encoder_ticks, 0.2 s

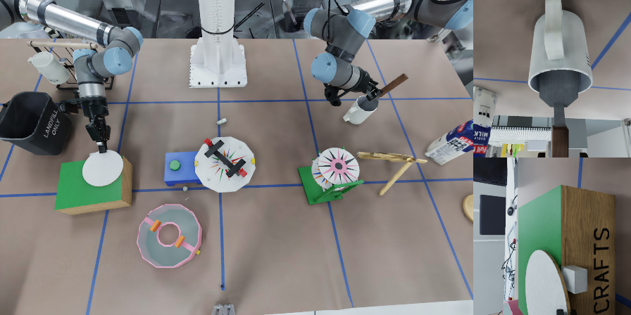R joints 18 -79 109 -234 -46 -27, 474 -408 98, 86 9 -50, -49 -6 -87, 8. L joints -31 -101 -122 -30 -90 24, 310 572 191, -13 87 -47, -99 -16 -1, 36. Camera 852 -1 823, -41 6 -91, 6 100 4
2253,1149,3285,-616,1528,1745,8,1697,895,666,1707,1028,2325,36

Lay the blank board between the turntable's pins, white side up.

2256,1145,3305,-633,1527,1745,0,1697,895,666,1707,1028,2325,36
